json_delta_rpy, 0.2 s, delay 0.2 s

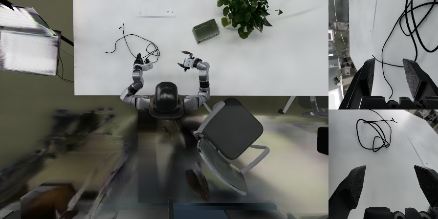R 296 -92 135, 43 81 -40, 88 -26 41, 71. L 302 166 143, 82 -6 -57, -57 -18 -81, 40. Camera -4 17 1333, -3 0 -100, 0 -100 0

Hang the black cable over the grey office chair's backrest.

{"right": {"position": {"x": 16.5, "y": 35.9, "z": -1.6}, "rotation": {"roll": -7.5, "pitch": -1.7, "yaw": 6.2}, "grip": 0.80}, "left": {"position": {"x": -5.6, "y": 37.5, "z": 1.0}, "rotation": {"roll": 2.4, "pitch": 1.7, "yaw": 4.5}, "grip": 0.50}}
